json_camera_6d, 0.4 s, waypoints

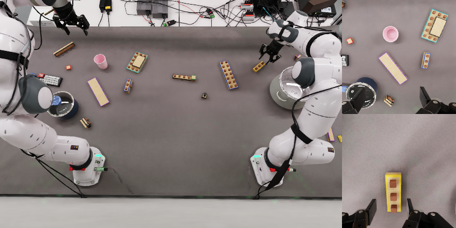R 627 -360 1346, -18 49 85, 65 71 -27, 54. L -464 -397 993, 2 43 90, 100 5 -4, 89. Camera 1214, -1 -34 -94
{"right": {"position": [0.627, -0.360, 1.346], "rotation": [0.740, -0.501, 0.449, 0.647, 0.712, -0.271], "gripper": 0.054}, "left": {"position": [-0.464, -0.397, 0.993], "rotation": [0.062, -0.901, 0.430, 0.998, 0.049, -0.041], "gripper": 0.089}}

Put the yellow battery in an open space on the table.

{"right": {"position": [0.623, -0.340, 1.368], "rotation": [0.741, -0.496, 0.452, 0.643, 0.719, -0.265], "gripper": 0.053}, "left": {"position": [-0.464, -0.397, 0.993], "rotation": [0.062, -0.901, 0.430, 0.998, 0.049, -0.041], "gripper": 0.089}}
